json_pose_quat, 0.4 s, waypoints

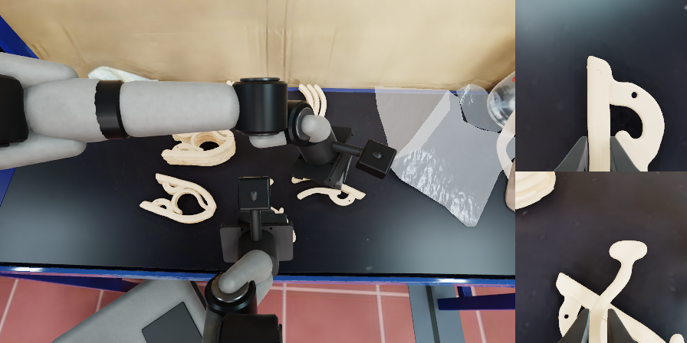R 441 60 45, 43 67 -61, 85 -53 1, 9. L 585 23 36, 23 -44 -87, -89 -45 0, 11. Camera 365 -80 550, 21 36 -91, 83 -56 -3
{"right": {"position": [0.441, 0.060, 0.045], "rotation": [0.210, -0.784, -0.434, -0.390], "gripper": 0.009}, "left": {"position": [0.585, 0.023, 0.036], "rotation": [0.133, 0.824, -0.505, 0.219], "gripper": 0.011}}

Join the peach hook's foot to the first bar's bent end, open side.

{"right": {"position": [0.444, 0.067, 0.043], "rotation": [0.204, -0.791, -0.422, -0.393], "gripper": 0.000}, "left": {"position": [0.581, 0.024, 0.037], "rotation": [0.134, 0.823, -0.506, 0.221], "gripper": 0.000}}
